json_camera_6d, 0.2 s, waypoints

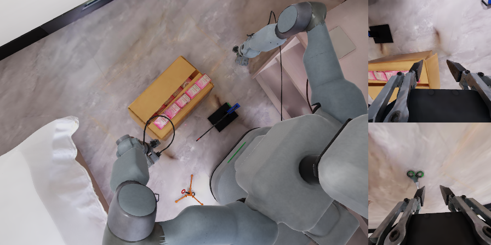R 363 -498 1262, 1 -35 94, -99 -14 -5, 40. L -156 132 987, 17 8 98, -77 63 8, 58. Camera 1285, 0 -13 -99
{"right": {"position": [0.363, -0.498, 1.262], "rotation": [-0.151, 0.927, 0.344, -0.989, -0.143, -0.047], "gripper": 0.040}, "left": {"position": [-0.156, 0.132, 0.987], "rotation": [0.612, 0.774, -0.165, -0.773, 0.629, 0.081], "gripper": 0.058}}

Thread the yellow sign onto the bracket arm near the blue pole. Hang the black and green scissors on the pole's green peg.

{"right": {"position": [0.403, -0.514, 1.294], "rotation": [-0.185, 0.878, 0.442, -0.977, -0.214, 0.016], "gripper": 0.040}, "left": {"position": [-0.186, 0.164, 1.003], "rotation": [0.722, 0.673, -0.161, -0.680, 0.733, 0.015], "gripper": 0.060}}
